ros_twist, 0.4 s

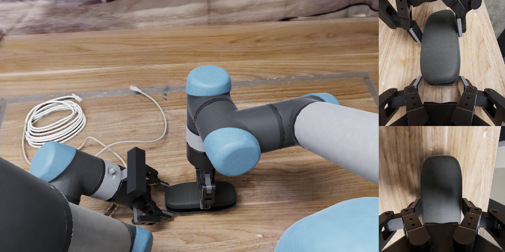R 428 -24 45, -26 3 -97, -97 -1 26, 62. L 422 62 20, 0 -67 -75, -100 0 0, 55. Camera 92 37 783, 57 -5 -82, -9 -100 0

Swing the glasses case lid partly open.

right_twist: {linear: {x: 0.020, y: 0.000, z: 0.013}, angular: {x: -0.01, y: 0.63, z: 0.03}}
right_gripper: {position: 0.022}
left_twist: {linear: {x: 0.000, y: 0.000, z: 0.000}, angular: {x: 0.00, y: 0.00, z: 0.00}}
left_gripper: {position: 0.016}
